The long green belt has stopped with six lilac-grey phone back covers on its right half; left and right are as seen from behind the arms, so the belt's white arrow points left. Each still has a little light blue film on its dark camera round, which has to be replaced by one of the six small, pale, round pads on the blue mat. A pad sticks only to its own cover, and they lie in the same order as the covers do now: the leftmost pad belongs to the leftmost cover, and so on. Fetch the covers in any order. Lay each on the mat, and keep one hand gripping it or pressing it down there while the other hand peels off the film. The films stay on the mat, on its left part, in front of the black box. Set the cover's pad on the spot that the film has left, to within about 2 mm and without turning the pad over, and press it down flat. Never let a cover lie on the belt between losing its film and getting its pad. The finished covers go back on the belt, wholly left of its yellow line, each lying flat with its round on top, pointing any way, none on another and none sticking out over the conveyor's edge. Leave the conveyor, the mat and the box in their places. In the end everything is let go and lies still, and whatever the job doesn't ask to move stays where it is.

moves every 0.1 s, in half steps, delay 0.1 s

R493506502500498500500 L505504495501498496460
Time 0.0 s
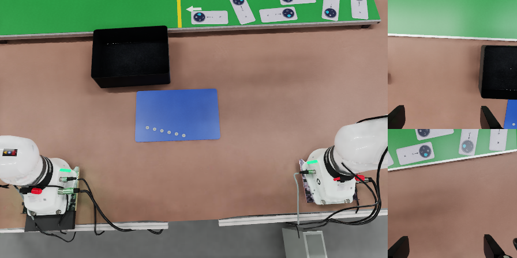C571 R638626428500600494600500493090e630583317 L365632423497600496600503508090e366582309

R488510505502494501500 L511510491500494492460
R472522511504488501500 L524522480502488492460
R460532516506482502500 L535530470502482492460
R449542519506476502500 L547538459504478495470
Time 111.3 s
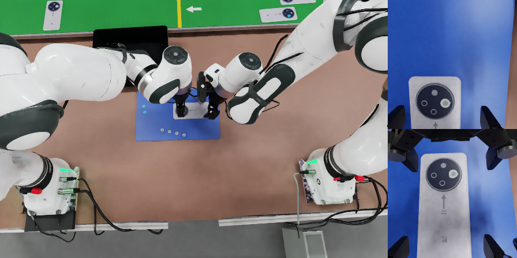C571 R513746359465594498497501600090e600598337 L489745359500600500497500600090e418600305

R555436526501528496500
R557448533499538498500
R559454540499544498500
R562462547501548498500
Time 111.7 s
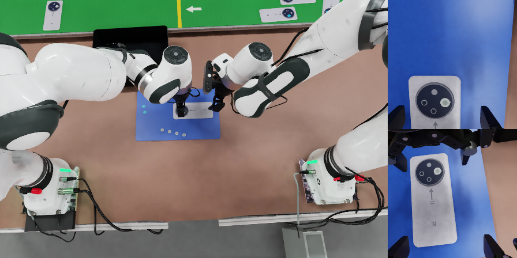C571 R520737365465594503511500599090e607591331 L490745359500600500497500600090e418600305

R559466548501550498500
R557466549501550498500 L508502500499500502500
R556466553501552498500 L515504500499500504500
R555466557500552500500 L530506496500500508500
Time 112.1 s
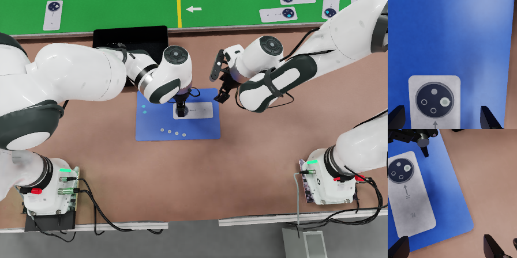C571 R527734372467594510531501595090e610588326 L490745359500600500498500600090e418601305

R553468554500552500500 L546510492499498510500
R550470551500552500500 L563514491500498515500
R548472551500554500500 L572516489501496517500
R546474550501554498500 L574520490501496517500
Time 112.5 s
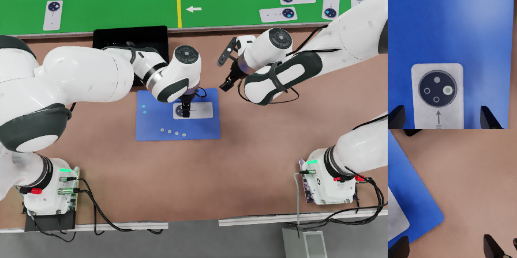C571 R536730383471594518554501584090e611586322 L495744358496600499499501600090e422604304

R544476550501552498500 L573524493502494515500
R544480552501552498500 L559530496503494513500
R539484555500554500500 L548534499503494511500e553564488
R535488560500554500500 L533536501502494509500e543554487
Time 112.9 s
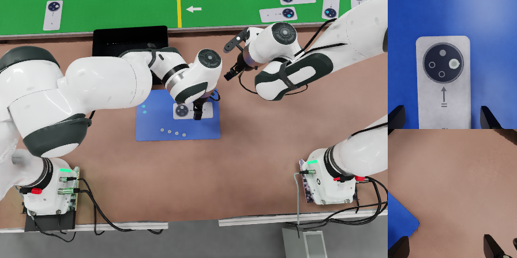C571 R543727391477594525574500567090e612585320 L505747356489599499500501600090e429611304

R532492563500554500500 L521536500502494507500
R532496565500554500500 L516528494499494502500
R529500566500554500500 L513522491498492499500
R527504568500552500500 L509512490496492499500
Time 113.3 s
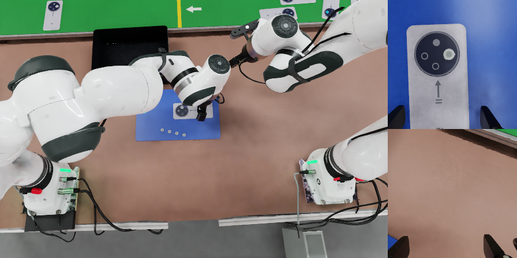C571 R550725401485594531590500544090e613585320 L507751357485599502501498600090e433617303

R524510569500552500500 L509506490497490497500
R524516571500552500500 L508504488497490497500e509508484
R523520573499552498500 L508504488495490496500e509508482
R524522575499552498500 L508504486495492496494
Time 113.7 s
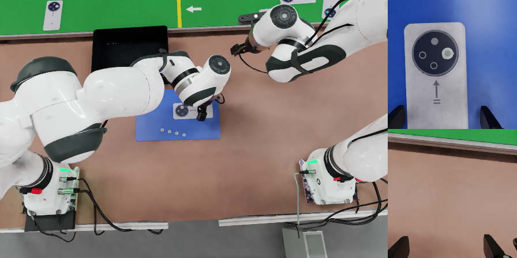C571 R556723410493594533598501517090e613586322 L507752358485599502500498600090e434618302

R524522577501552498500 L506506485494494498494
R524522577501552498500 L505506489496498499491
R524524577501552496500 L504504495
R524524577501552496500 L502502499498500499494
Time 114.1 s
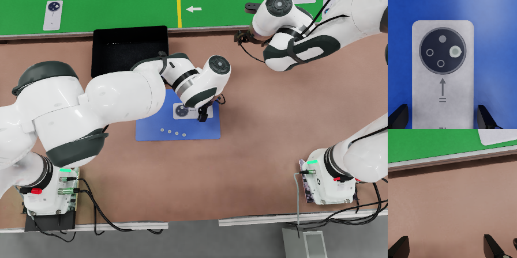C571 R561723420502594533600501490090e611587325 L508752356486599500497500600082e435618300

R524522577501554496500
R524522577501554498500 L499498502500500500493
R522524577501556498500
R522524577500556500500 L500500500500500500483e504504487
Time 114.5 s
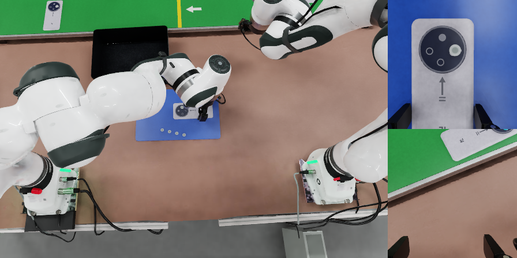C571 R568723431513594531592500461090e608591330 L508752356486599500497500600074e435619300

R522524577500556500500 L499500498500500500487e504504487
R521526579501554498500 L499500498500500500487
R521526579501554498500 L501502498502500501487
R523526579501556498500 L500494500
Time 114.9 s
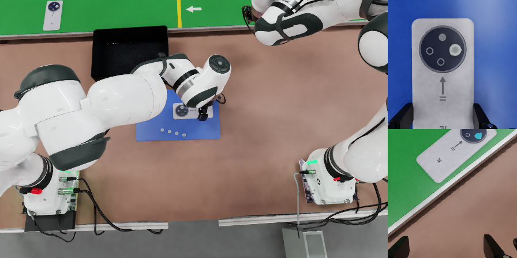C571 R573723439519594527580501440090e605594335 L508752356486599500497500600073e435619299

R523526581501556498500 L498488501
R525526582501556498500 L498470501
R526526584501556498500 L498452501
R528530585501554498500 L498424499
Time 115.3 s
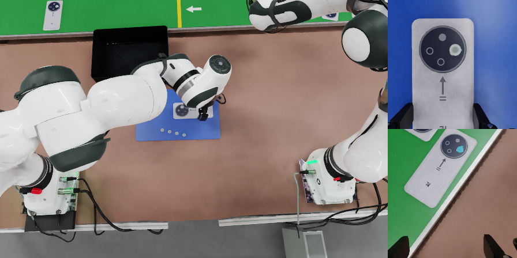C571 R579723449527594519558500419090e601600341 L508751357486599500498499600073e435618298

R528532585501554498500 L497400495
R517532565501540498500 L493412494
R512534560501534496500 L491412495
R511534551501530496500 L486422498e470456489
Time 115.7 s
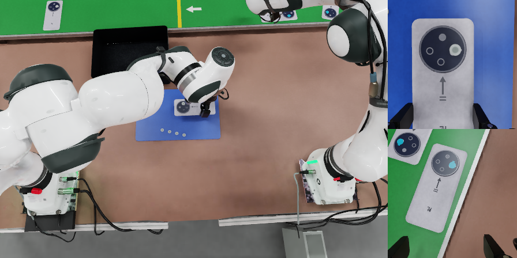C571 R583723457530594513541500409090e599606347 L510742356487599499497500600073e433615297

R510534546501530498500 L481430501e472462488
R508532544501528498500 L481436501
R507530535501520498500 L484452498
R505530535501518496500 L484460498
